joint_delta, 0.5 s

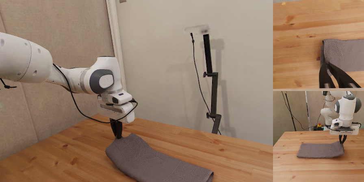R joints -7 16 9 -100 -2 115 56, 632 5 101, 0 2 -100, -16 -99 -2, 9. Camera 80 -545 500, 77 59 -27, 57 -81 -12

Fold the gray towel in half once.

R393457463590643355313491
